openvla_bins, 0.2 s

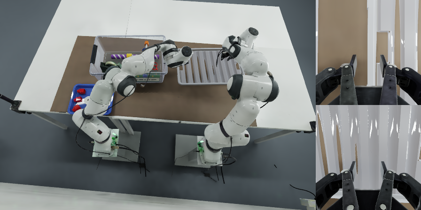R 546 -373 1302, -11 22 97, 99 4 11, 50. L 171 -340 1343, -3 -1 100, 100 -2 3, 44. Camera 1171, 1 -39 -92

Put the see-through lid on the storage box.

171 131 137 129 133 126 144 128 128 126 128 128 128 130
